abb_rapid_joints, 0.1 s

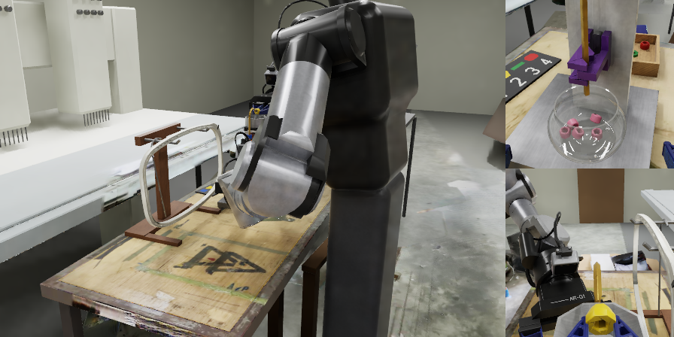R joints -51 -73 67 -83 2 -78 -30, 306 -113 266, -19 98 3, 98 19 0, 17. L joints 8 50 -39 -118 -44 -14 26, 254 23 92, 47 -86 -21, -88 -48 0, 95. Camera -344 993 497, 49 -82 -30, -86 -52 0
T_ROB_R: MoveAbsJ [-50.9,-73.1,66.7,-83.4,2.4,-78.1,-30.0], vmax, fine, tool0;
T_ROB_R: g_MoveTo 16.5;
T_ROB_L: MoveAbsJ [8.1,50.0,-39.2,-117.6,-44.3,-14.1,25.8], vmax, fine, tool0;
T_ROB_L: g_MoveTo 95.4;

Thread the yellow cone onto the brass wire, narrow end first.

T_ROB_R: MoveAbsJ [-48.9,-69.6,66.3,-80.9,0.2,-80.4,-32.2], vmax, fine, tool0;
T_ROB_R: g_MoveTo 13.9;
T_ROB_L: g_MoveTo 95.7;
